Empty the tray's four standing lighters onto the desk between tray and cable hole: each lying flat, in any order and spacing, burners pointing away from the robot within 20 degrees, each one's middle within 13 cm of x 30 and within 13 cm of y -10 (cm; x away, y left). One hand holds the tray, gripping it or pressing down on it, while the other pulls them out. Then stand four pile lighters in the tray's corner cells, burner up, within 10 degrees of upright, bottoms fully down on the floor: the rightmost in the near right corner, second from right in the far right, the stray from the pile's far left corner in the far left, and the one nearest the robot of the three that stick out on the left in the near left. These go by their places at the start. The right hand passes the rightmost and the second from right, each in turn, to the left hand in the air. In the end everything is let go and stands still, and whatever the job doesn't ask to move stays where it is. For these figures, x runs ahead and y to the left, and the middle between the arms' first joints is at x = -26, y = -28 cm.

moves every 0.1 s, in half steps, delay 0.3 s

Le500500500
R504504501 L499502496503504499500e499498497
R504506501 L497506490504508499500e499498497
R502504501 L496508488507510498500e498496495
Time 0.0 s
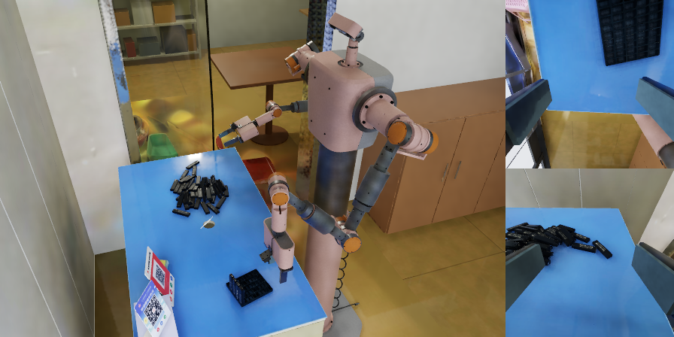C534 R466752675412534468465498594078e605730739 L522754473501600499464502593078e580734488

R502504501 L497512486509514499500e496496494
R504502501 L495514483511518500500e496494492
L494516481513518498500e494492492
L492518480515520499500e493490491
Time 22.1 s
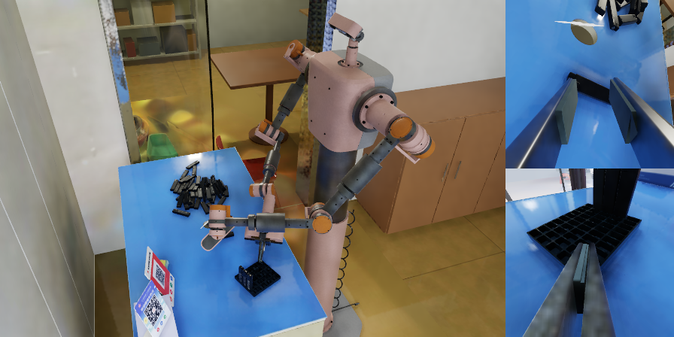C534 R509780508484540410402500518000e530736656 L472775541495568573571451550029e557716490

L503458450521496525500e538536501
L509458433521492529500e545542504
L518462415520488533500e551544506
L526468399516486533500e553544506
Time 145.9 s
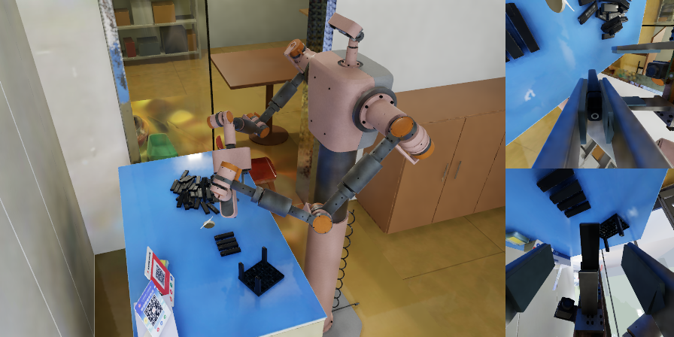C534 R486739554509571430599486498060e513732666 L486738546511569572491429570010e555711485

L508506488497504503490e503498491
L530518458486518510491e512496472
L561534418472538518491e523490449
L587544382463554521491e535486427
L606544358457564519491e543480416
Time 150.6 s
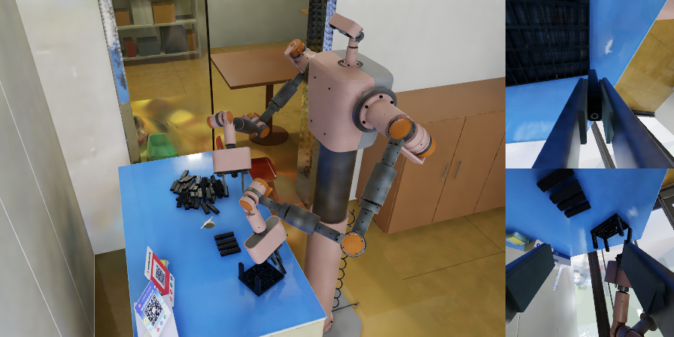C534 R486739554509571430599486498060e513732666 L525768495535593506569469566010e574710460

hold
hold
hold
hold
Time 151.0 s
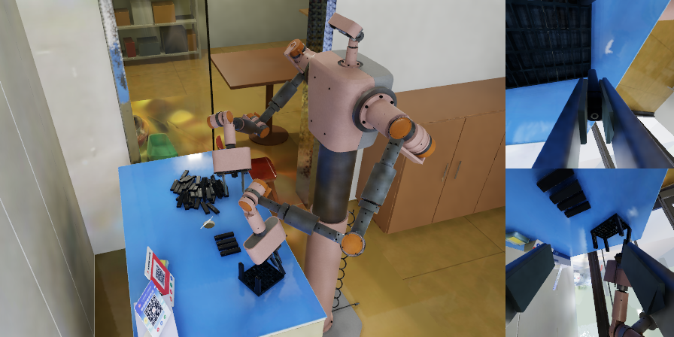C534 R486739554509571430599486498060e513732666 L525768495535593506569469566010e574710460

L499504496
L501506490
L501510496
L499512504
L492506504
L487500502
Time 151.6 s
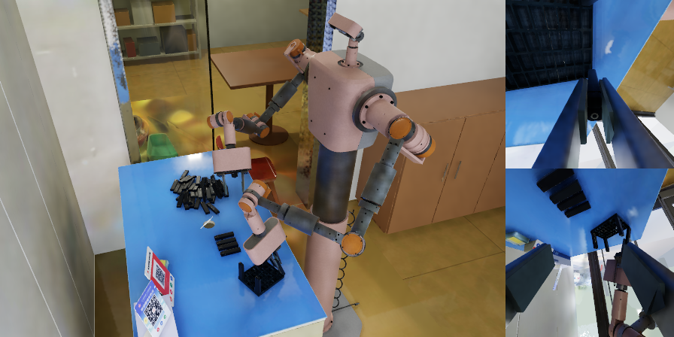C534 R486739554509571430599486498060e513732666 L525769494535593507569469565010e573710460

L489500502
L490500503
L490502503
L493502502
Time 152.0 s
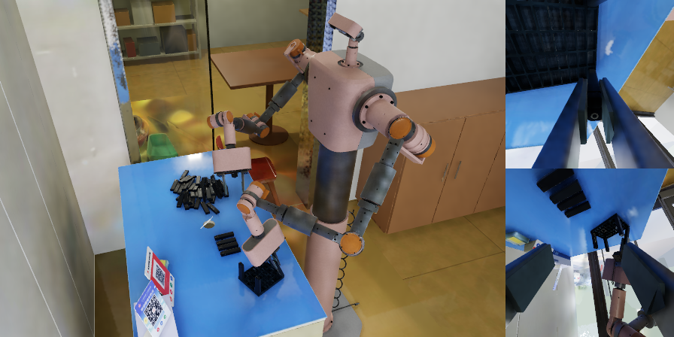C534 R486739554509571430599486498060e513732666 L523770494535593507569469566010e573710461

L499502502499498508491
L504502501497498514490
L508500501498500512491
L508500501498500512490
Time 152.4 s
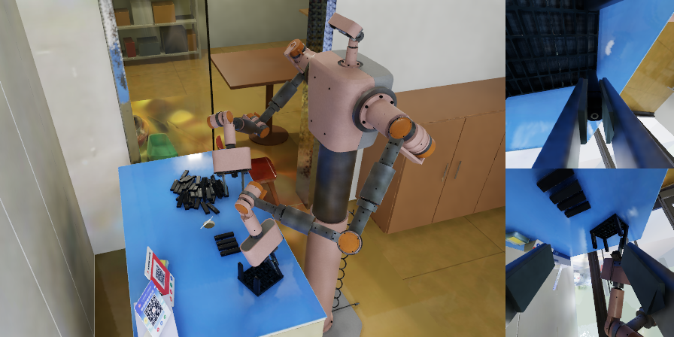C534 R486739554509571430599486498060e513732666 L521771496533594507569471566010e573710461

L506502500497500509490
L506502500497502509490
L506500502498500512491e525516496
L506500502498500512490e527516495
